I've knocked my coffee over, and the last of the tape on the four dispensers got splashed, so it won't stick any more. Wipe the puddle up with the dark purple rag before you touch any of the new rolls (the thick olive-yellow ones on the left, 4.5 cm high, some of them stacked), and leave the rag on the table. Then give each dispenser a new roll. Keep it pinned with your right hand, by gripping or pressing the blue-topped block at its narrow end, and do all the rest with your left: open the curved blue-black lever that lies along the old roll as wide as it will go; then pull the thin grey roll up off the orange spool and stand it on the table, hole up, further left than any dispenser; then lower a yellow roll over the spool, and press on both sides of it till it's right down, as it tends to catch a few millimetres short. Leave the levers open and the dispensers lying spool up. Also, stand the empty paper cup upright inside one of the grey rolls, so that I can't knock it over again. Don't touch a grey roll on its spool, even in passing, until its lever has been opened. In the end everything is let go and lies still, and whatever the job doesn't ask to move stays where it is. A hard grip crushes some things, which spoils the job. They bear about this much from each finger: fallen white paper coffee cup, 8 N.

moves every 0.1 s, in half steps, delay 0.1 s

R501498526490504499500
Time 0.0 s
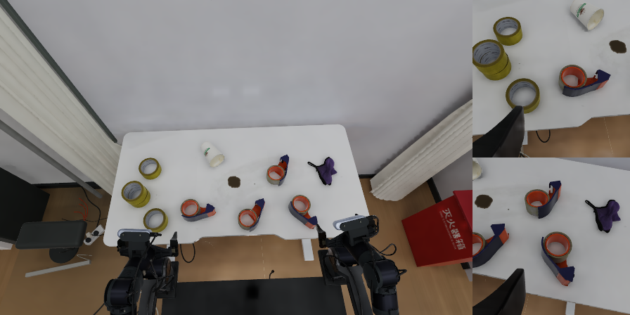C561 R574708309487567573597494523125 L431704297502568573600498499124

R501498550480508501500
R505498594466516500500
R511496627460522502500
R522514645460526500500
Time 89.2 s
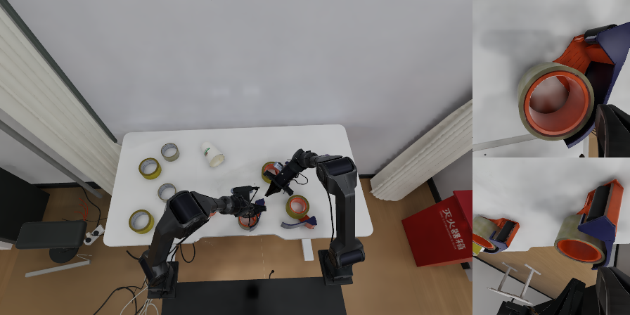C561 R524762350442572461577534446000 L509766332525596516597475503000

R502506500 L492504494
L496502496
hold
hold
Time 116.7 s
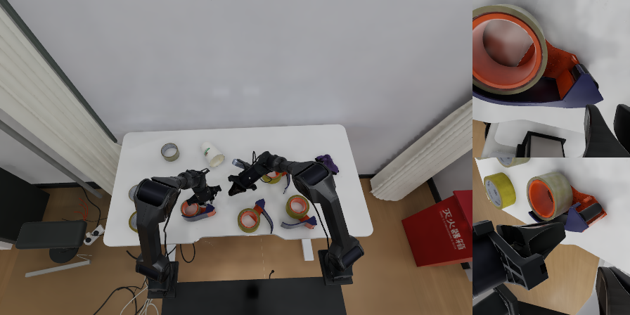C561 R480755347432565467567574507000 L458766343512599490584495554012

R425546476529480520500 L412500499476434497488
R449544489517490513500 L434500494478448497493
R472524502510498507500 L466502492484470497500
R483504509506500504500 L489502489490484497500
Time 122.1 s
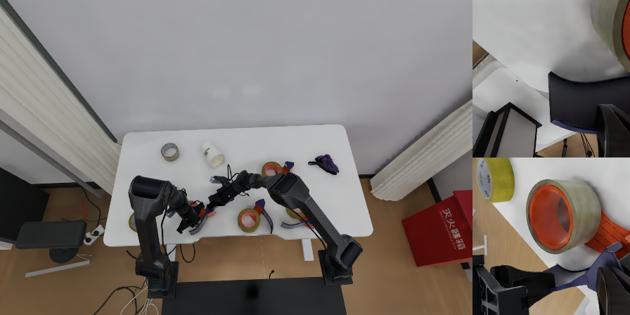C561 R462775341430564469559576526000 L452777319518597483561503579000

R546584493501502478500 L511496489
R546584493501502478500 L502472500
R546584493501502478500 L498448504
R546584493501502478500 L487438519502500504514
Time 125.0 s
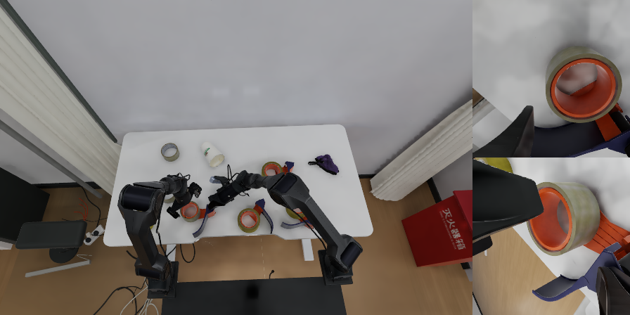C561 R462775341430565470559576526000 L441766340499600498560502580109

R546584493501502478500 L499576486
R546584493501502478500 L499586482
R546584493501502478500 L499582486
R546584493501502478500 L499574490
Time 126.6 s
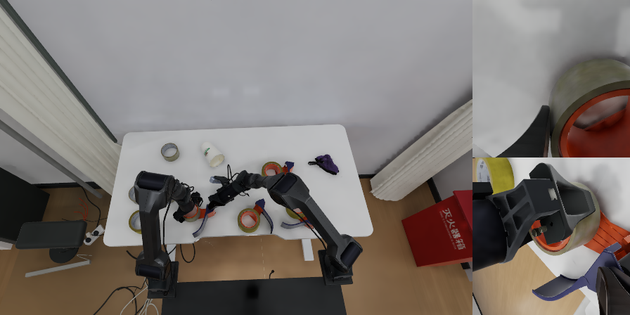C561 R462775341430565470559576526000 L440784338499600498560502580085

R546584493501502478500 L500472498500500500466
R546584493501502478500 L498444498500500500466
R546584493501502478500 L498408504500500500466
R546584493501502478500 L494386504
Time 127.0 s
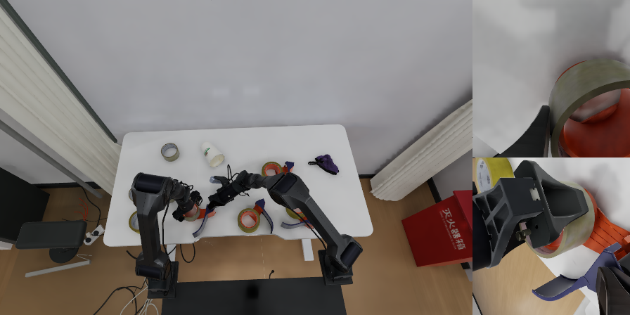C561 R462775341430565470559576526000 L440777339499600499560501580085

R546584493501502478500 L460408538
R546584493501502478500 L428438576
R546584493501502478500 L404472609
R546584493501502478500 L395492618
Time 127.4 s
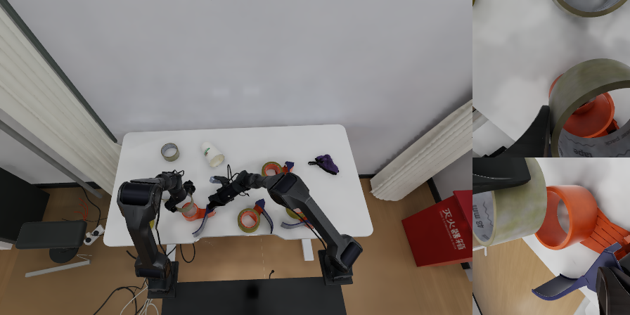C561 R462775341430565470559576526000 L431765350499600499560501580085

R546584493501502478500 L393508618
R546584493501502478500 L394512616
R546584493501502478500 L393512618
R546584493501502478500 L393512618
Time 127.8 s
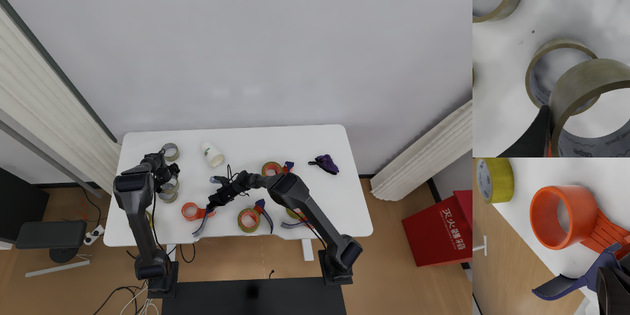C561 R462775341430565470559576526000 L412768370499600499560502580085

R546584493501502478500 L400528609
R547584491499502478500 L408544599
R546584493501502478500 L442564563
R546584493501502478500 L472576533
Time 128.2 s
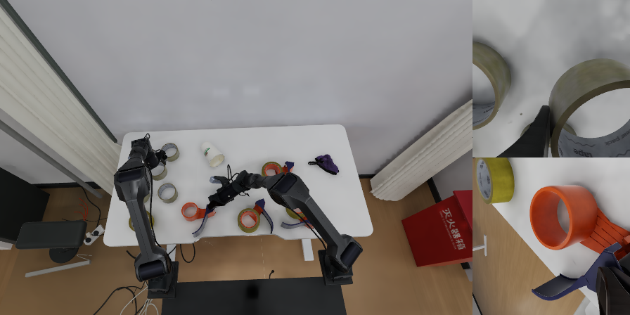C561 R462775341430565470559576526000 L396776387499600498560502580085

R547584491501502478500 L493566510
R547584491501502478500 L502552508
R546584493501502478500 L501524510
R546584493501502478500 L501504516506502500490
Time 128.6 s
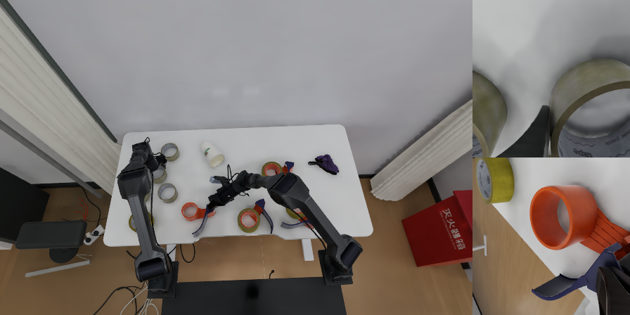C561 R462775341430565470559576526000 L395786386500600495560504580085

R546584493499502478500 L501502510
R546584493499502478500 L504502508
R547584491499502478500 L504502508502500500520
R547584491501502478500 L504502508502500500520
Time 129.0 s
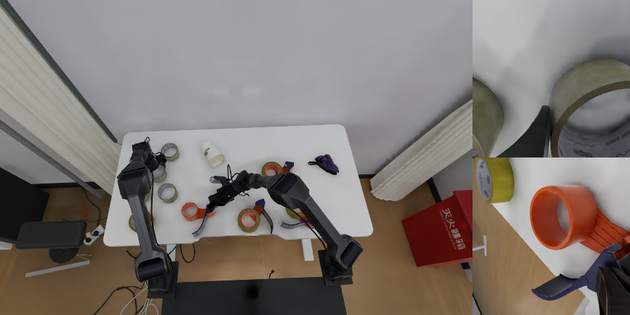C561 R462775341430565470559576526000 L395786387500600496560503580087

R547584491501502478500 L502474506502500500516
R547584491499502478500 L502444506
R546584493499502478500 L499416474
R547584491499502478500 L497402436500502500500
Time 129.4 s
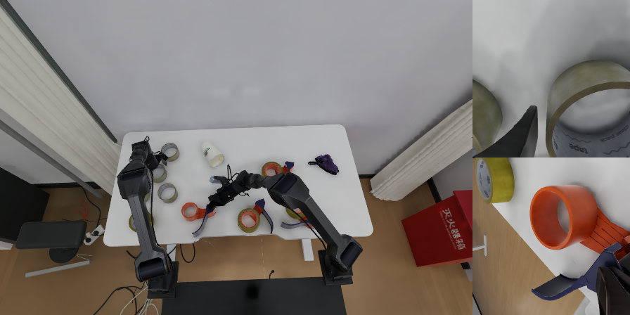C561 R462775341430565470559576526000 L395781387500600498560502580103

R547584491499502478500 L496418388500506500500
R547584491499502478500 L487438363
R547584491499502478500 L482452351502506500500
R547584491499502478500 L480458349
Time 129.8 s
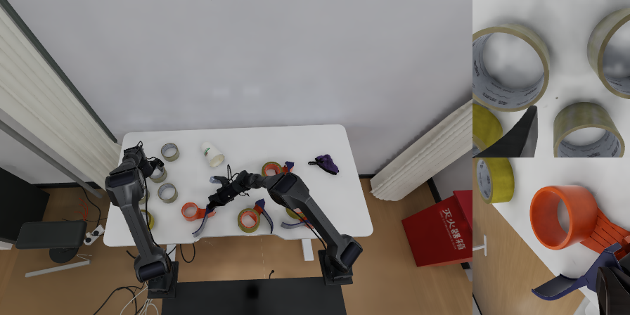C561 R462775341430565470559576526000 L395769366501600496563503578103

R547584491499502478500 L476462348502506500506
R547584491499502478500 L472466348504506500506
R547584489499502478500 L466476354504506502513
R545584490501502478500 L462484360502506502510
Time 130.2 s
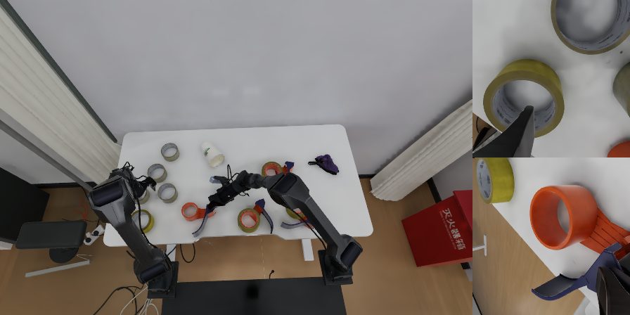C561 R462775341430565470559576526000 L391764341501600497564502576113

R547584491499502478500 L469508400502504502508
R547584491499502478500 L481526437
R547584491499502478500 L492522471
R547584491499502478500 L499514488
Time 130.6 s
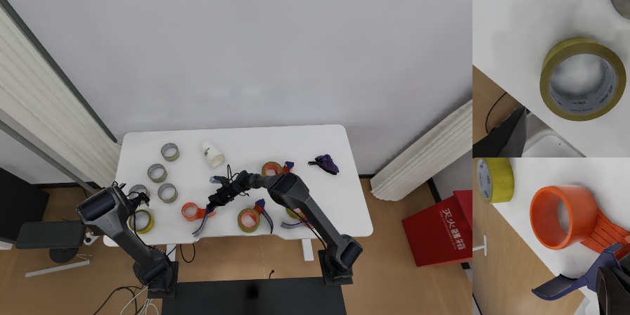C561 R462775341430565470559576526000 L387766328500600499566501575120

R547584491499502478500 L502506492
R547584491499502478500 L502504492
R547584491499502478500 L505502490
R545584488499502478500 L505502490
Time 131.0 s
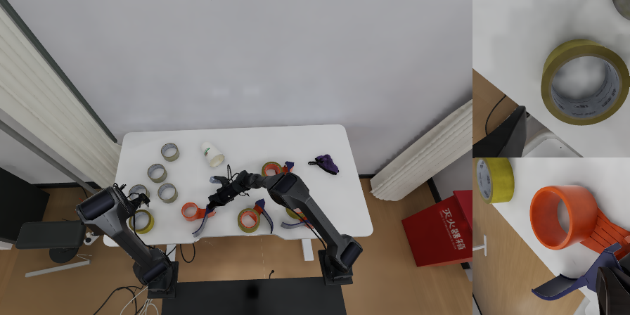C561 R462775341430565470559576526000 L387766328500600499566501575120

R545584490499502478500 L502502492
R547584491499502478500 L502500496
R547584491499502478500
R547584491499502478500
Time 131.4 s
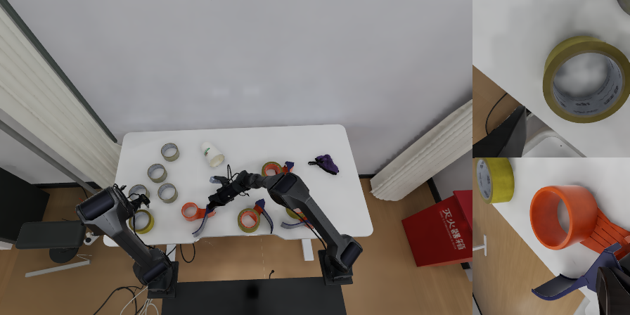C561 R462775341430565470559576526000 L387767327500600498566501575120

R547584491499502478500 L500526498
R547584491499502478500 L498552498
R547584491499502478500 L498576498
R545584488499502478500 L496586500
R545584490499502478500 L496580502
